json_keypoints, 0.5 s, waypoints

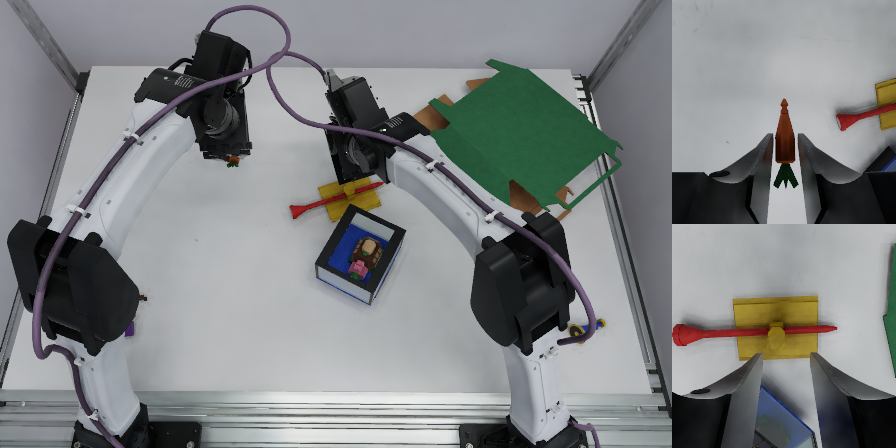R 458 -41 109, 52 15 -84, 33 -94 3, 41. L 454 169 159, 47 3 -88, 7 -100 0, 16. Camera 1 -7 860, 42 0 -91, 1 -100 0
{"right": {"points": [395.3, -59.2, 209.6, 448.1, -11.8, 108.1, 468.0, -69.6, 109.9]}, "left": {"points": [398.1, 166.2, 264.9, 455.7, 151.7, 159.1, 453.3, 187.2, 158.9]}}

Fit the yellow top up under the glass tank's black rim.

{"right": {"points": [399.7, -53.6, 187.9, 447.5, -3.1, 85.3, 469.0, -61.4, 85.4]}, "left": {"points": [398.2, 166.1, 264.9, 455.2, 159.5, 159.0, 453.8, 179.4, 158.9]}}
